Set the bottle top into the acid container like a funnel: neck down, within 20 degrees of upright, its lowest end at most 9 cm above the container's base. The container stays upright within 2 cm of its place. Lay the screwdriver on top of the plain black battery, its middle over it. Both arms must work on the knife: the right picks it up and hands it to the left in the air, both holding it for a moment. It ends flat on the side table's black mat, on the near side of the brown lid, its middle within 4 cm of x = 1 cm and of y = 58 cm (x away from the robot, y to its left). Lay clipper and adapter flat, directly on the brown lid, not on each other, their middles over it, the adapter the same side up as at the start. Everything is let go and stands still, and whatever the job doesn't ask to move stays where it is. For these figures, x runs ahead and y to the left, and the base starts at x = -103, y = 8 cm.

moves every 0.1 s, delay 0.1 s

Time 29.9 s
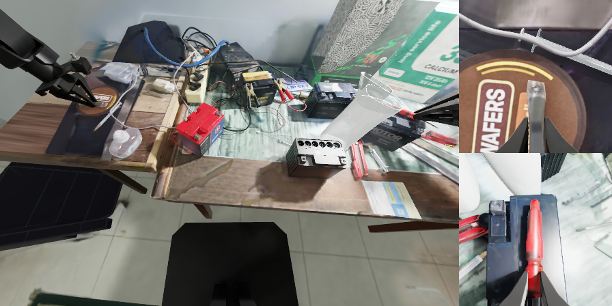C561 R623570323452579539558495581009e641486246 L401583342531595500502499400012e383505279

R500499500500499500540 L500499500500500500540
R501499500500500500540 L500499500500500500534
R501499500500501500520 L500499500500500500513
R501499500500501500507
hold
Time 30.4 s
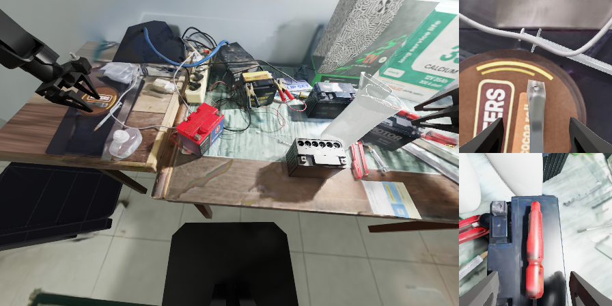C561 R622570323452579539557495582056e641486246 L401583342531595500502499400052e383505279

R501498500
R500498500
hold
R503485498 L500493500
R505472496501501501500 L500488500
R499475495503509501500 L501480501
R493488492503516501500 L500476501
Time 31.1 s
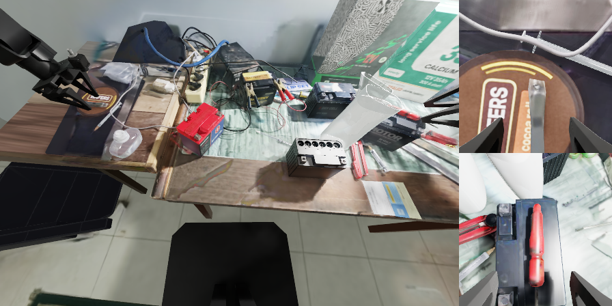C561 R626562323458580542563493577056e642485241 L401579342531595500502499400052e383503279

R481500487502508505500 L499484501e503481501
R477504485500508504500 L505486506501501498500e508481506
R483501487499515501500 L508485506499504498500
R480499481498514499500 L518488515500506495500
R476502481499514501500 L529492524501507493500
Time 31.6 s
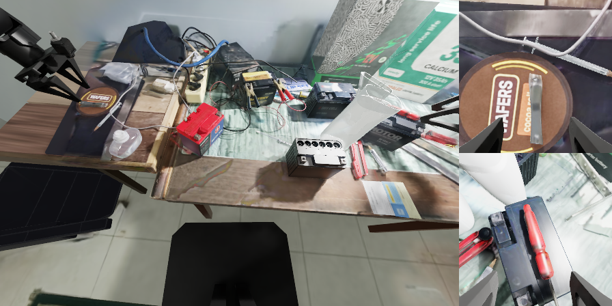C561 R621563319468576556583493556056e642482231 L402572343535594499499499400052e386498281

R475505480499515502500 L532496527501506492500e530492532
R475503480500514502500 L529501525500506492500e534491533
R474500482500514503500 L520504522498506496500
R475500483500515503500 L522501525500505495500
R475500484501515502500 L523502525500506495500
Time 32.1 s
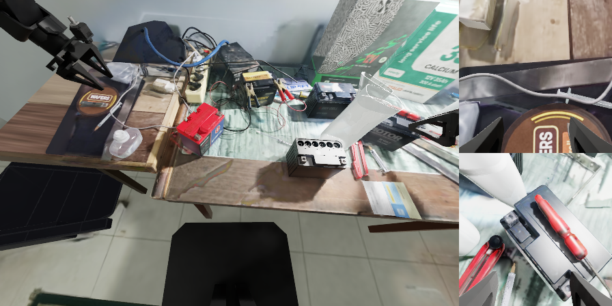C561 R614566312487575565597495525056e640476230 L416571354549587495487502401052e399496294

R474501483500515503500 L524503523500506494500
R471502484500514504500 L524508521499505495500
R470501486502514504500 L523510520499505495500
R468500488503514505500 L525511518499505495500e530520521
R467502487503514505500 L527510516500505495500e527521517
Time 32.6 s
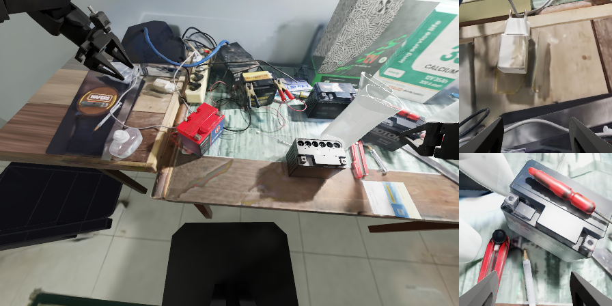C561 R609568305511574566599495490056e643489230 L427572364556582488474503403052e413499305

R466510491503509505500 L529508511500503492500
R466517494502503506500 L519506507500502497500
R476523490499503505500 L513504505500501498500
R484517493500502502500 L511505503
R487510495 L511506502500501499500
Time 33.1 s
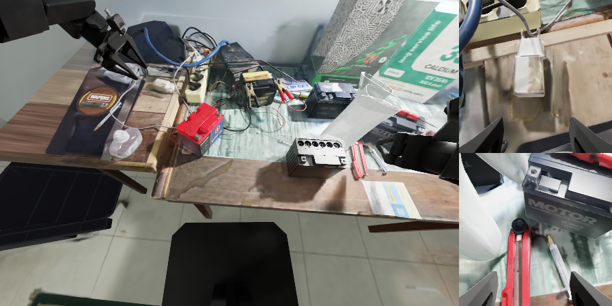C561 R599576301516573566597499477056e647519233 L434574367562577486472506404052e419504308

R490505499 L512504502
R494504500 L511503502500501498500
R494506500 L512504501
R495505501 L511504501
R496504501 L511504501499502498500
